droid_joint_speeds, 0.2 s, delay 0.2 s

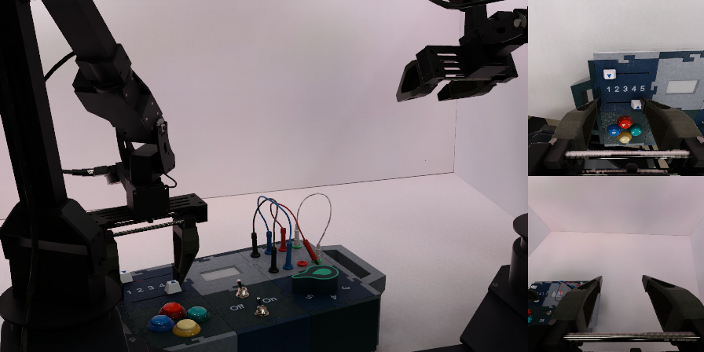R joints 12 -56 61 4 30 1, 242 -231 302, 78 25 -58, 23 -97 -11, 69. L joints -33 -10 58 0 41 -45, 171 182 103, 1 -1 -100, 18 -98 1, 69. Camera -784 314 572, 91 -27 -33, -28 -96 0

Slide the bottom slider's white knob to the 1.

[0.00, 0.00, 0.00, 0.00, 0.00, 0.00, 0.00, 0.30, -0.16, 0.14, 0.00, 0.01, 0.30, 0.00]
